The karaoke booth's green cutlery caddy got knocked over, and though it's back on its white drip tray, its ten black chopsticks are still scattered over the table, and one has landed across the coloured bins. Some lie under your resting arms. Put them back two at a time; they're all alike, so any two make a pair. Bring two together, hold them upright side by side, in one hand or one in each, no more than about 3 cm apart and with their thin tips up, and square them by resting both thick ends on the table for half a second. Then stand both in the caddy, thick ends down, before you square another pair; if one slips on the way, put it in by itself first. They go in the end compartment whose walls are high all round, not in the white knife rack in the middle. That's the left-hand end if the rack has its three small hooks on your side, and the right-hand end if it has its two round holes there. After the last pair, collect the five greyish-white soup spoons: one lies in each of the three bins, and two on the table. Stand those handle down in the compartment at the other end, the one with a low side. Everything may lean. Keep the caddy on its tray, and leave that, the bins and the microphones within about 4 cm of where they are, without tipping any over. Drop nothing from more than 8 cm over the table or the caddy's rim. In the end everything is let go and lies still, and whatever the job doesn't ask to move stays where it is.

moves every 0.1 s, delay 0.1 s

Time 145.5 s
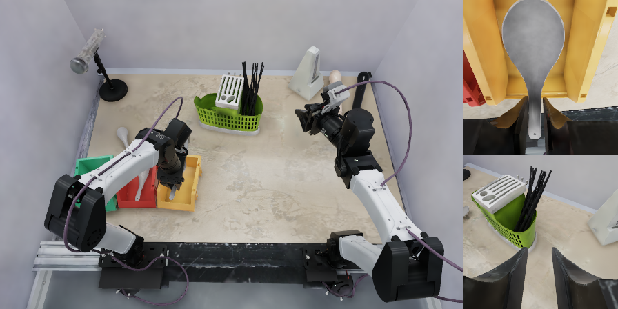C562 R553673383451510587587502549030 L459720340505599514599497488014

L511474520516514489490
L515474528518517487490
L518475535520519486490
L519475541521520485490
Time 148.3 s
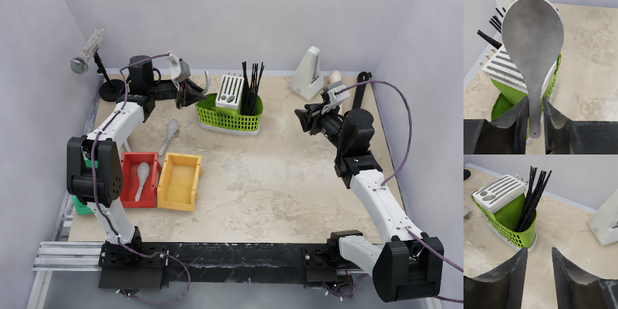C562 R553673383451510587587502549030 L484681404595514526525511404014

L505502527510507496490
L505511524507505497490
L506518521507504498490
L505513518507503498490
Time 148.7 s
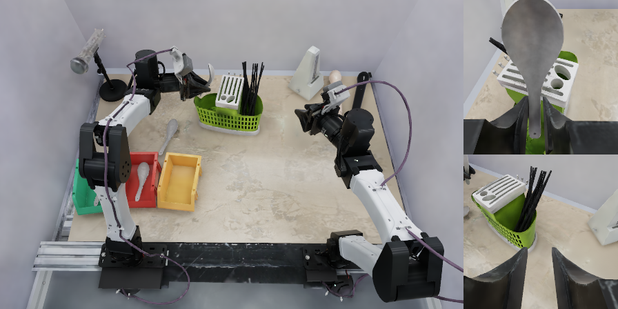C562 R553673383451510587587502549030 L486685413596511524523514404014

L503523513505503498490
L502524508505503499490
L502523506506503499490
L501520503505503499490
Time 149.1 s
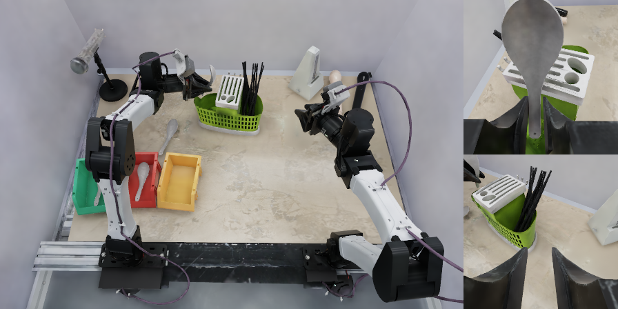C562 R553673383451510587587502549030 L486691417596510525523515404014

L501521501504503499490
L501521498503503499490
L501523497502503499490
L500525496501503499490
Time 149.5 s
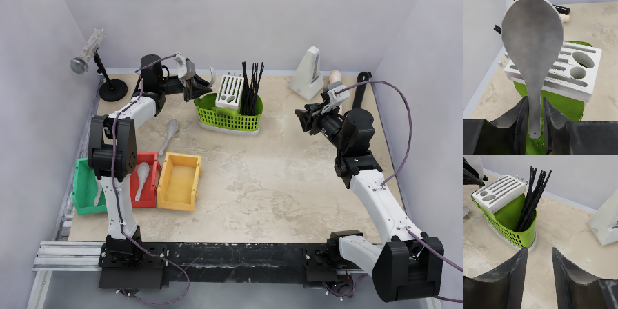C562 R553673383451510587587502549030 L486694418596510525523517404014

L500524496501503499490
L500519496501503499490
L500518496501503500490
L500518495500503500490
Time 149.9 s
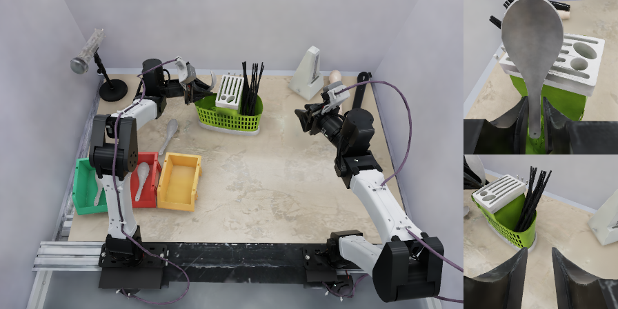C562 R553673383451510587587502549030 L486697418596510525523517404014

L500521494499503500490
L500520494499503500490
L500519495499503500490
L500517495
L500515495
